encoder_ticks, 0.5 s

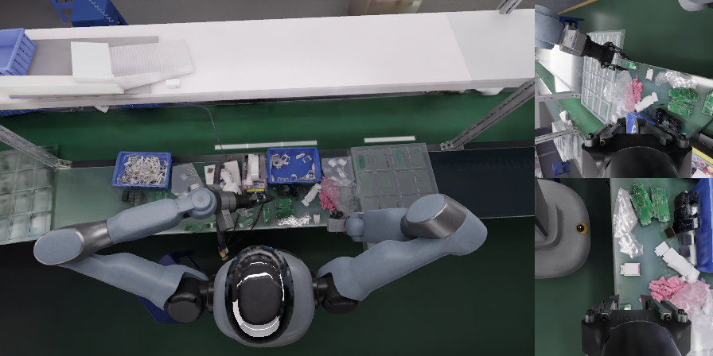R joints -85 -57 3 141 50 -5 6, 246 -303 88, 23 9 -97, 97 -4 22, 35. L joints 109 32 -85 -137 -13 -5 26, 308 -42 296, 18 -75 -64, -15 63 -77, 16. Camera 66 -18 1287, 31 -1 -95, -5 -100 0
1080,1404,2082,3656,2622,1994,2112,35,3288,2411,1080,490,1900,1986,2347,16

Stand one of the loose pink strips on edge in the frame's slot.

done
